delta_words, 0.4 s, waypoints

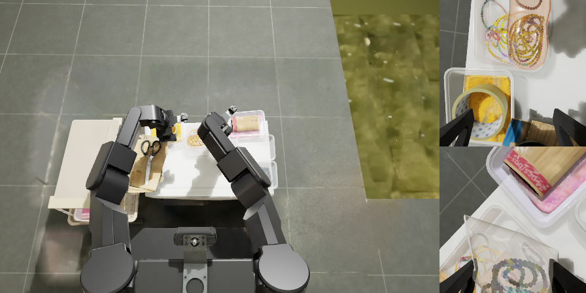R 12 1203 576, 7 96 29, 73 14 -67, 67. L -177 1167 549, 33 94 8, 16 3 -99, 76. Camera 1311, 1 92 38, 100 -1 0

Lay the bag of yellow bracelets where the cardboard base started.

R right 80 down 4 near 27 tipnear 4 cw 19 tipleft 1 close 3 L right 51 down 32 near 11 cw 2 open 1
